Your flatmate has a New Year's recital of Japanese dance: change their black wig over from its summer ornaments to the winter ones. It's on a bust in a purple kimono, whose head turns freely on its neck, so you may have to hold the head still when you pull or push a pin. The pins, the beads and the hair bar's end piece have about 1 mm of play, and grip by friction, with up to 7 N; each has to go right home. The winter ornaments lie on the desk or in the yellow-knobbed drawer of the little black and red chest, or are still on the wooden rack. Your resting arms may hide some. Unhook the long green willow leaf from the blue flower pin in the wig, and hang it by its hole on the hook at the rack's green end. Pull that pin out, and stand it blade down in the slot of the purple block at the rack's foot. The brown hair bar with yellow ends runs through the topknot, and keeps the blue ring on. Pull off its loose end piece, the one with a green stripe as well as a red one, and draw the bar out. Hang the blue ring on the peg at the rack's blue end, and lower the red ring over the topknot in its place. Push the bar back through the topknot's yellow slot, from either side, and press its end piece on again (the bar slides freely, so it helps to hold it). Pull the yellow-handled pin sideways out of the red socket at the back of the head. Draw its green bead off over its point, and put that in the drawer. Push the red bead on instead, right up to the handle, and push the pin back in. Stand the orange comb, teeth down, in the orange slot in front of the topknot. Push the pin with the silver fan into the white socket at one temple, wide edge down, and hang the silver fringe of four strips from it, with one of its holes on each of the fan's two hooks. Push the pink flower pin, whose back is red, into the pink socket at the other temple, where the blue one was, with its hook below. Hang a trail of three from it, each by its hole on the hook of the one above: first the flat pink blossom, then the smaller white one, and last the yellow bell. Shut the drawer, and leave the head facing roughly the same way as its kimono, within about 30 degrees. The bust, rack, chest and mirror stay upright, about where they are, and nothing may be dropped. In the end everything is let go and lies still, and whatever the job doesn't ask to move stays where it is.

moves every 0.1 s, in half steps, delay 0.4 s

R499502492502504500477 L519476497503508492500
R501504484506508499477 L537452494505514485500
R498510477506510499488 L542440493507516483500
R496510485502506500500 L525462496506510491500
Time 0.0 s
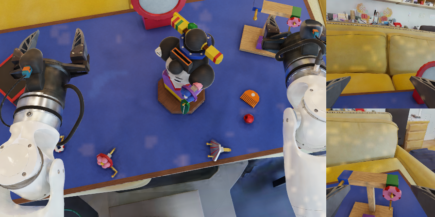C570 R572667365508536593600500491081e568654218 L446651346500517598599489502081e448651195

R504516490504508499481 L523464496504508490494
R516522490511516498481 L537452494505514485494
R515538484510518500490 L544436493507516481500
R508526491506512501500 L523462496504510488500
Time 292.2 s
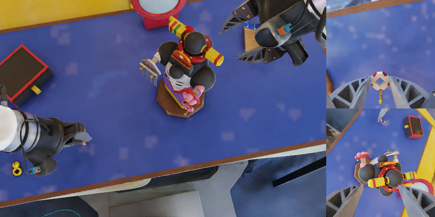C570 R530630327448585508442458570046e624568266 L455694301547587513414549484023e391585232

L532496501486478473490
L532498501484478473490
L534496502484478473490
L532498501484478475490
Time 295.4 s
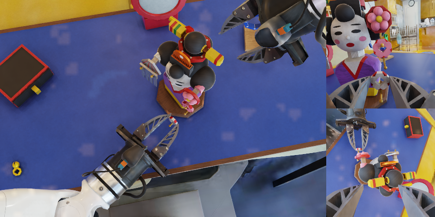C570 R530630327448585508442458570046e624568266 L506685310569502573572510431023e406621253

L504496499
hold
hold
hold
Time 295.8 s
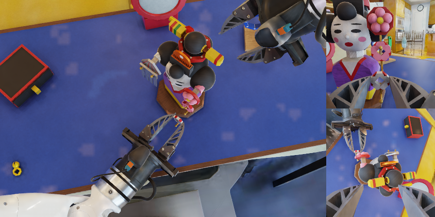C570 R530630327448585508442458570046e624568266 L508684310565499576576501435023e408624253

L506496503489502502490
L509496508481506503490
L511490508481508503490
L506494503489504502490
L502496498
hold
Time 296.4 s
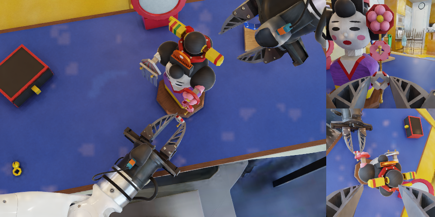C570 R530630327448585508442458570046e624568266 L509684311565504576576498435023e408623254

hold
hold
L500504500505500495490
L499504504512498490490
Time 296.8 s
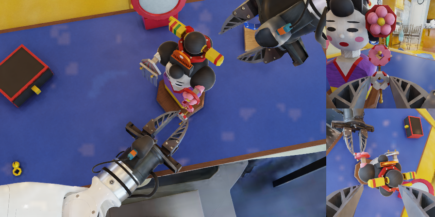C570 R530630327448585508442458570046e624568266 L510683312567509574574495433023e406619255

L501504504509498493490
L502504502
hold
hold
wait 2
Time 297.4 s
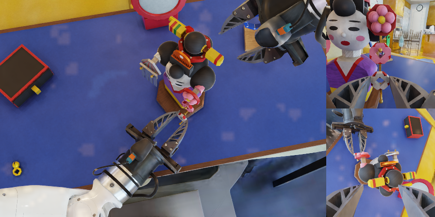C570 R530630327448585508442458570046e624568266 L510684312567502574574495433023e408622255

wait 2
L503498505498502502490
L509498510
L510498512
L513500510
L510500512
L509500510e499506492
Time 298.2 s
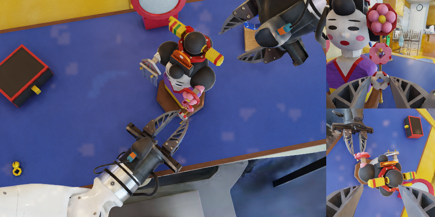C570 R530630327448585508442458570046e624568266 L511684313567503574574495433023e408622256

L505506507e496508485
L497510504
L498506502
hold
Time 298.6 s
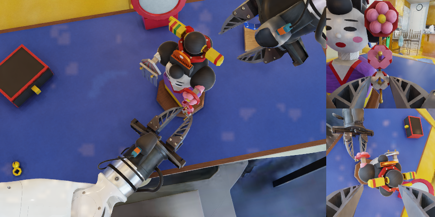C570 R530630327448585508442458570046e624568266 L513684315568503574574495433023e410623257

hold
hold
L500500500498500500514
L500500500498500500510
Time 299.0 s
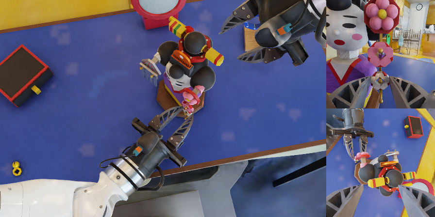C570 R530630327448585508442458570046e624568266 L513685315567503574574495433023e410624256

L500500500500502500508
hold
L496502501
hold
L491500490
L483500481
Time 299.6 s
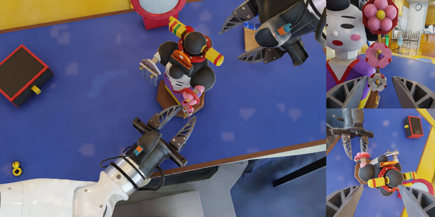C570 R530630327448585508442458570046e624568266 L514684315568503573573494432033e409624256

L466502470501504506500
L456502462502506512500
L452504472505514521500
L455506480506520527500
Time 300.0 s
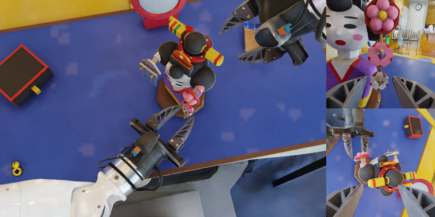C570 R530630327448585508442458570046e624568266 L512684314568503573573495432033e408623255

L449504488509520530500e461444465
L452504484509520530500e466446460
L451504488509518530500
L451502488509520530500
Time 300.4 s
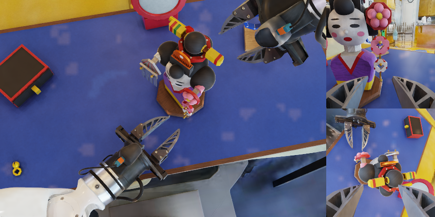C570 R530630327448585508442458570046e624568266 L504685308573510568568505427033e402616249

L452504486507520530500
L451504488509520530500
L452504486509520530500
L449504488509520532500
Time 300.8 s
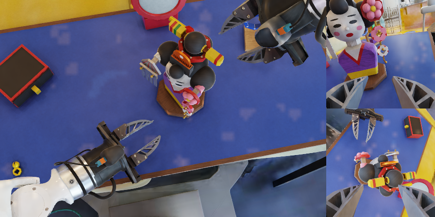C570 R530630327448585508442458570046e624568266 L494687305579523557552524418033e395604242

L451504488509520530500
L451502488509520530500
L451504488509520530500
L453500492509518530500
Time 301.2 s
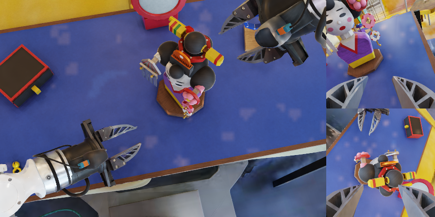C570 R530630327448585508442458570046e624568266 L484688301580538546532539413033e392596234

L451502490509518530500
L453500490509520530500
L451502490509520530500
L453500492509520530500
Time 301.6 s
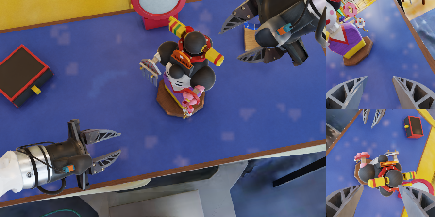C570 R530630327448585508442458570046e624568266 L473690298576554537508549413033e390591224

L453502490509520530500
L453500490509520530500
L451502488509520530500
L453502490509520530500
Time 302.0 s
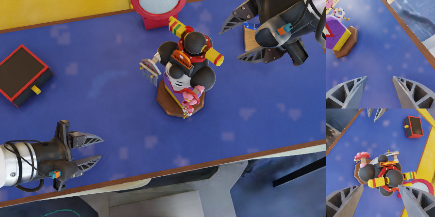C570 R530630327448585508442458570046e624568266 L463691294567568530483553417033e391590216

L453502488509520530500
L453500488510520528500
L453502488507520530500
L453502488509520530500
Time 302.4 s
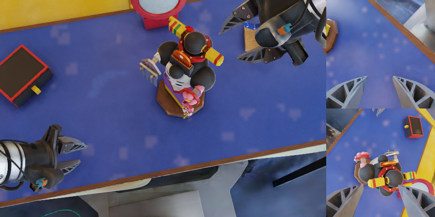C570 R530630327448585508442458570046e624568266 L452692292554580525459551425033e392589210

L455502489509522530500
L454504486507520530500
L454504484507520530500
L452504484507520530500
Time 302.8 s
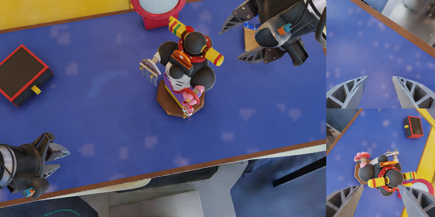C570 R530630327448585508442458570046e624568266 L442694289538589523437544436033e393589205

L454504484507522530500
L454504484507522530500
L475502490504510515500e510506477
L479502490504508513500e510506479
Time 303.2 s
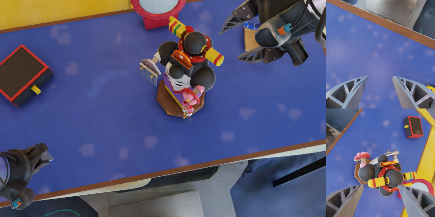C570 R530630327448585508442458570046e624568266 L431695286521595525420531449033e394589200

L471504491505514519500
L476504488503512517500
L487502492502506511500
L489502492503506509500
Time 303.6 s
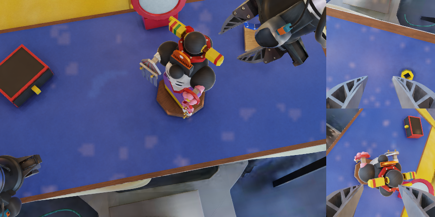C570 R530630327448585508442458570046e624568266 L423695284507596527410518461033e396589196

L485502493503506509500
L487504492501506508500
L487504492501506508500
L489502492501506508500
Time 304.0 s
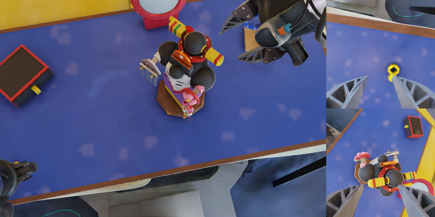C570 R530630327448585508442458570046e624568266 L418695283499595530406509468033e397589193

L487502492501506508500
L491502494501504506500
L497502495
hold
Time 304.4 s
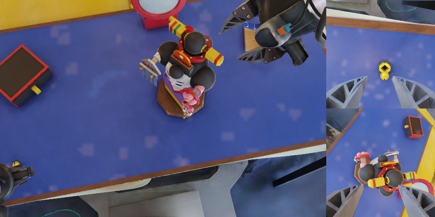C570 R530630327448585508442458570046e624568266 L415696282494595532404503472033e398588192

hold
hold
L500516502
L499526506500496500500
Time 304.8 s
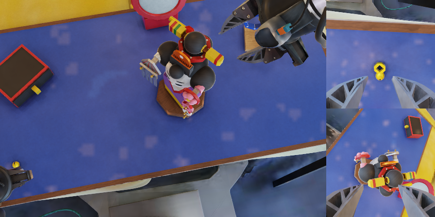C570 R530630327448585508442458570046e624568266 L414696281492594533403500475033e398588191

L499524504
L499518504500498500495
L499516506500500500495
L499514506
L499508504
L499508504
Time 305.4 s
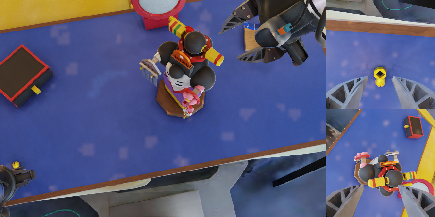C570 R530630327448585508442458570046e624568266 L414700282491594533404501473032e397588195

L499512506
L497514508
L497510504
L500504502500500500471
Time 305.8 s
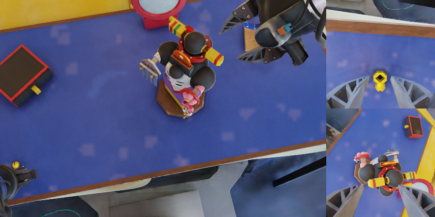C570 R530630327448585508442458570046e624568266 L414702282491594533404500473029e395588197

L502500502500500500471
L500500502500500500483
L500500502500500502483
L500500502500500502483
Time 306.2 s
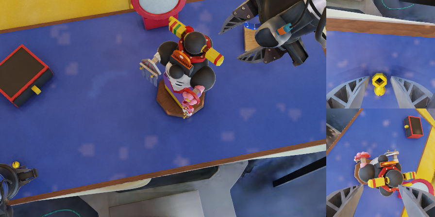C570 R530630327448585508442458570046e624568266 L413704283491594533404500473023e394589200

hold
hold
hold
hold
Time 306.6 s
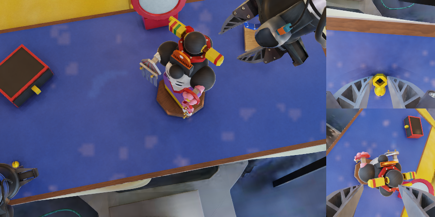C570 R530630327448585508442458570046e624568266 L413705283490594532404500472018e394589200

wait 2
L504476501500498498490
L508450501499496496490
L524458512499488484490
L541478519496482475490
L544490517494480473490
L541492519494480473490
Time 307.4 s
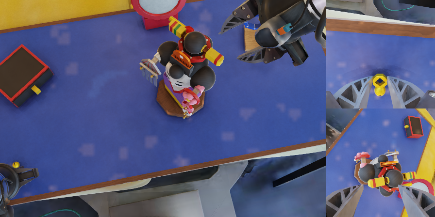C570 R530630327448585508442458570046e624568266 L414702283491595531404501472018e395589199

L542496517492478472490
L543496519494478473490
L542496517494478473490
L544498513492480472490
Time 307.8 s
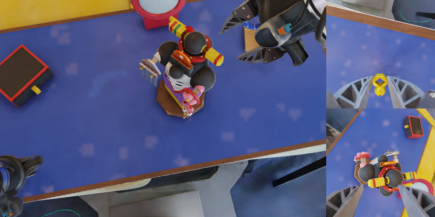C570 R530630327448585508442458570046e624568266 L424698285506596527410517459018e395589199

L544498515492480472490
L544498515493478470490
L544498515492478472490
L542500515492480472490
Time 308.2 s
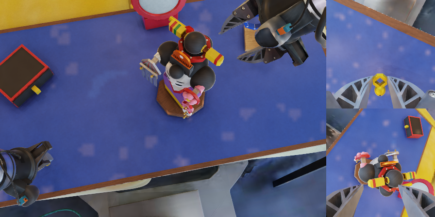C570 R530630327448585508442458570046e624568266 L434697288523594524424533444018e393590204

L544500513493480470490
L543500511492478472490
L545500511492478472490
L547500512490480472490
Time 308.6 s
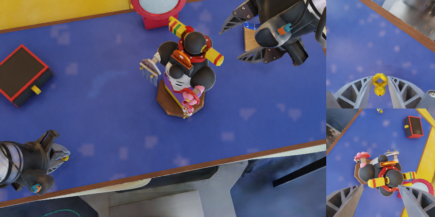C570 R530630327448585508442458570046e624568266 L445696291539589524443544431018e392589210

L545502511490480472490
L545502511492478472490
L545502509492478472490
L547502510491480470490
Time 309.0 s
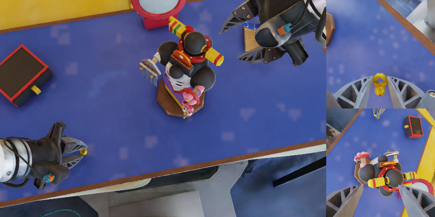C570 R530630327448585508442458570046e624568266 L455695294554580527465550421018e391589215

L545502509491480470490
L545502509492480472490
L547502510492480472490
L547500510490480472490
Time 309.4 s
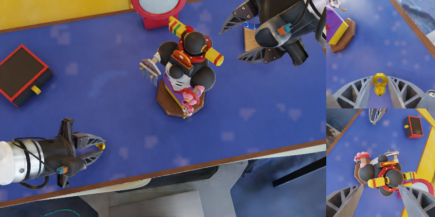C570 R530630327448585508442458570046e624568266 L466694297566568532490550414018e390590222

L547502510490480472490
L547500510493480470490
L547500508491480470490
L547500510491478470490
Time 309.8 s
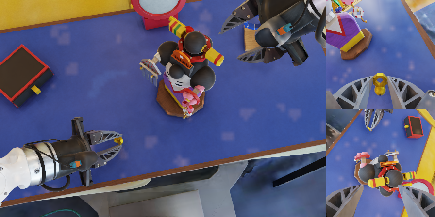C570 R530630327448585508442458570046e624568266 L476694301574555540514545412018e391592230

L549500512493478470490
L549500510492480472490
L549498512492480472490
L548498514493480470490e530548541
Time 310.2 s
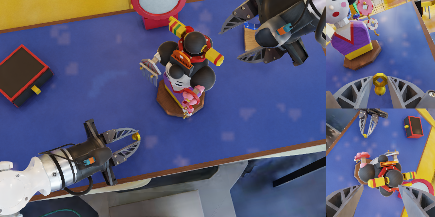C570 R530630327448585508442458570046e624568266 L486693303577540549537534414018e393598239

L529500507495488483490e520528528
L526502504496490485490
L527500509495486481490
L532500505495488483490
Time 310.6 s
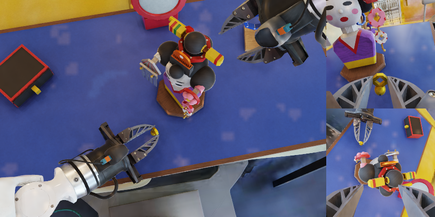C570 R530630327448585508442458570046e624568266 L496692306576527560557519420018e397607246

L515500507497494491490
L513498506499494492490
L513498508500492490490
L516498503498494489490
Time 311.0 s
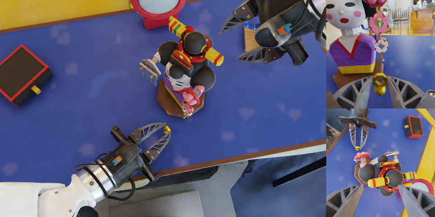C570 R530630327448585508442458570046e624568266 L502692308573519565565508425018e401614251

L511500506497494491490
L513498506497494491490
L513498506499494492490
L509498506499494492490e506520489
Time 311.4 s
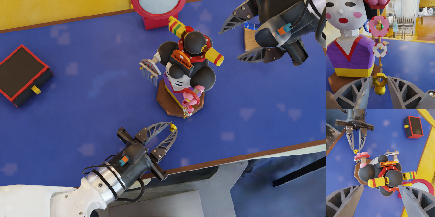C570 R530630327448585508442458570046e624568266 L506692308571515569569502428018e404618253

L506500503e502512488
hold
L495500503
hold
